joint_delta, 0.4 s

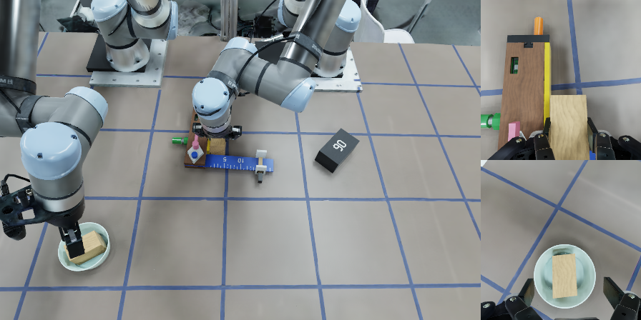R joints 87 -62 90 -130 -107 56, 696 -349 131, 16 -28 -95, -86 -51 0, 87. L joints -119 -117 -100 -71 83 157, 373 -27 55, -33 2 -95, 7 100 0, 45. Camera 891 -2 803, -51 5 -86, 1 100 5

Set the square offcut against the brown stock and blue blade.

R500500500500500500501 L499495499506500499460
